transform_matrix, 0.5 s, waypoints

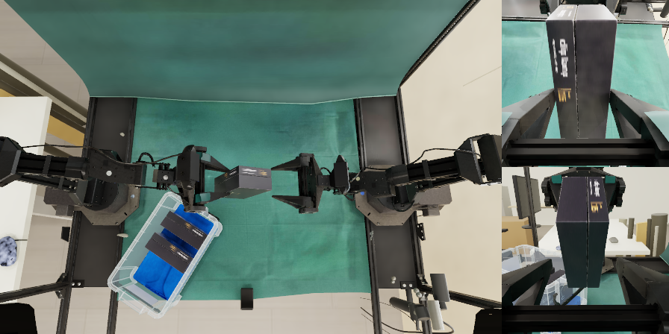R -11 -80 296, -2 98 18, 100 2 0, 65. L -15 46 319, 1 -86 -50, -100 -2 1, 51. Camera -167 -22 1058, 25 1 -97, 0 -100 -1
right matrix: 0.007 1.000 -0.021 -0.011 -0.180 0.022 0.983 -0.080 0.984 -0.003 0.180 0.296; gripper: 0.065
left matrix: 0.024 -1.000 0.013 -0.015 -0.501 -0.023 -0.865 0.046 0.865 0.015 -0.502 0.319; gripper: 0.051

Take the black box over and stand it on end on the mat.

right matrix: 0.005 1.000 -0.021 -0.013 -0.175 0.021 0.984 -0.019 0.985 -0.001 0.175 0.304
left gripper: 0.010
